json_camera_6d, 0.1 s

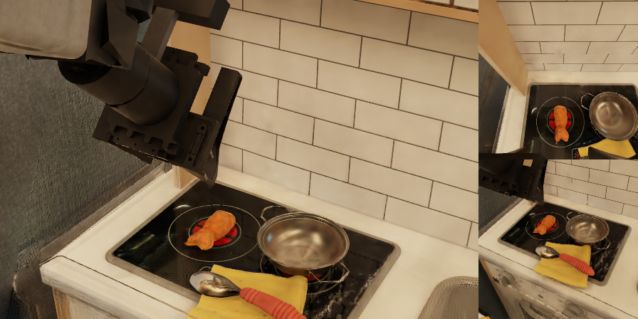R -62 7 711, 37 26 89, 86 28 -43, 74. Camera 499, 0 -85 -52
{"arm": {"position": [-0.062, 0.007, 0.711], "rotation": [0.361, -0.924, 0.125, 0.858, 0.277, -0.432], "gripper": 0.074}}

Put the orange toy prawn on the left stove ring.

{"arm": {"position": [-0.064, 0.019, 0.705], "rotation": [0.368, -0.917, 0.155, 0.854, 0.268, -0.447], "gripper": 0.074}}
